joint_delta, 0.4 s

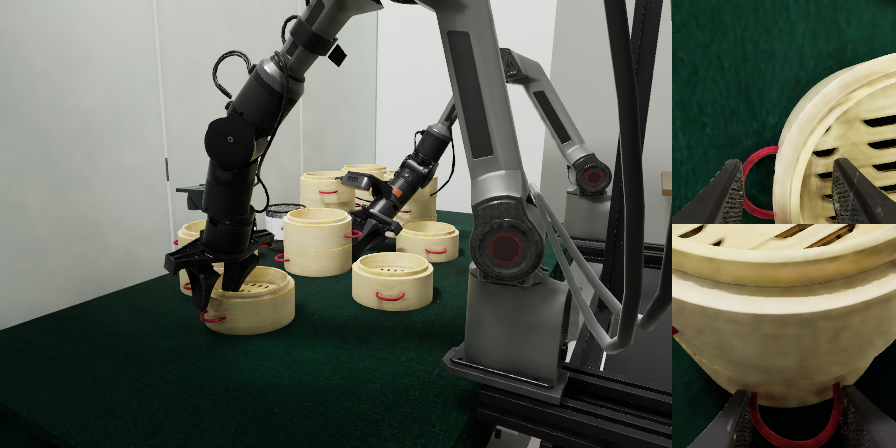R joints 18 125 -59 -76 -36 38, 389 -45 28, 31 71 -63, 91 -42 -2, 42. L joints 8 108 -55 -15 23 26, 374 335 50, 33 -2 -94, -8 -100 0, 41. Camera -106 773 289, 53 -82 -22, -84 -54 0

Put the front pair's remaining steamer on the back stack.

R500500500500500500458 L500510496499503495459
